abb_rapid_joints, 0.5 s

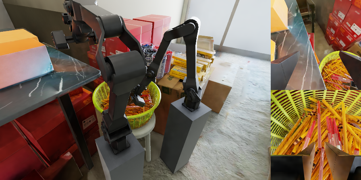R joints 32 104 31 13 -21 -39, 244 25 -32, 20 56 -81, 97 -25 7, 20. L joints -1 69 73 -44 -1 0, 350 195 294, 76 0 -65, -1 -100 -2, 86. Camera -289 312 499, 68 -43 -59, -53 -85 0
T_ROB_R: MoveAbsJ [31.9,103.7,30.8,12.8,-21.2,-39.5], vmax, fine, tool0;
T_ROB_R: g_MoveTo 19.9;
T_ROB_L: MoveAbsJ [-1.4,69.2,73.3,-44.4,-1.1,0.3], vmax, fine, tool0;
T_ROB_L: g_MoveTo 85.8;

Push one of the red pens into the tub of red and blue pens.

T_ROB_R: MoveAbsJ [31.9,104.8,30.8,14.0,-21.2,-39.4], vmax, fine, tool0;
T_ROB_R: g_MoveTo 14.8;
T_ROB_L: g_MoveTo 86.0;
